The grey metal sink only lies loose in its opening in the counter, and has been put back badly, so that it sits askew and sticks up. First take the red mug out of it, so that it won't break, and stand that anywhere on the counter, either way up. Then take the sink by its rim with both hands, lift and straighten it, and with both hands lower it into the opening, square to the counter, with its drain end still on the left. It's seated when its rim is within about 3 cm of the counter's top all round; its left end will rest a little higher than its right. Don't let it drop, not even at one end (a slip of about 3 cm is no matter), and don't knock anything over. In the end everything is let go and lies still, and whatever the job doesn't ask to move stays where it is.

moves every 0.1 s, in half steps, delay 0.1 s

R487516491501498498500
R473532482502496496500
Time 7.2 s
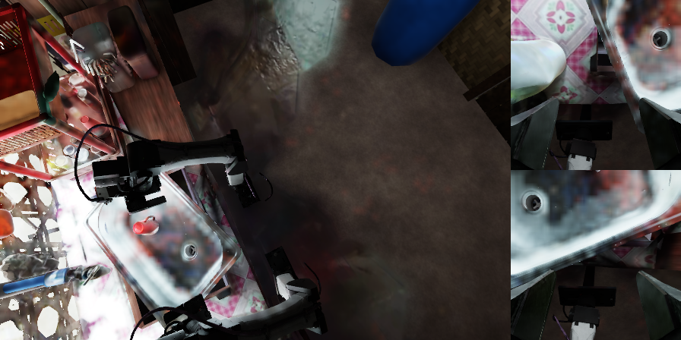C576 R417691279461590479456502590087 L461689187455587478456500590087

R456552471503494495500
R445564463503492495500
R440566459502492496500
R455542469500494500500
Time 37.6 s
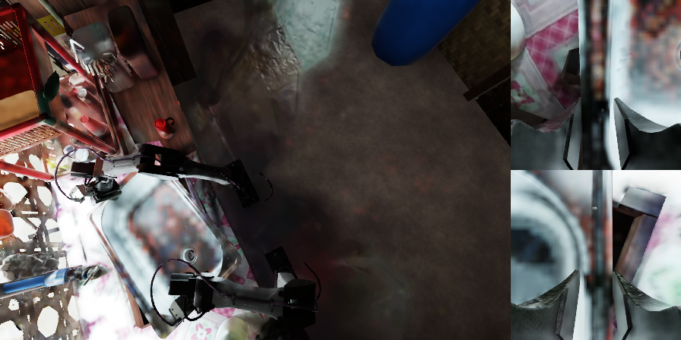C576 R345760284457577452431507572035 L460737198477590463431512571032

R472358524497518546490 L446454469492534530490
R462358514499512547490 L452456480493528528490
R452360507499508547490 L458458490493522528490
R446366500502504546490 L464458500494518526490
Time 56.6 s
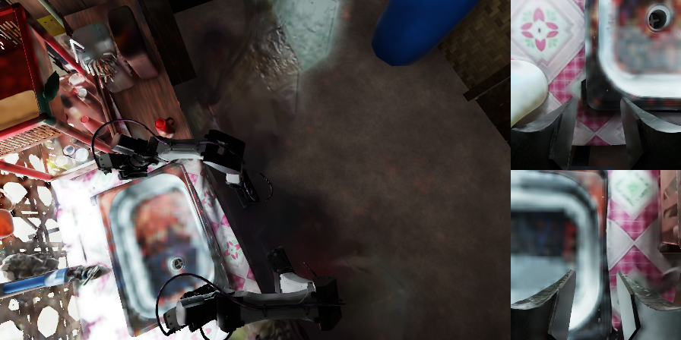C576 R379726302426561471459494591044 L456722191447580472459504591047

done
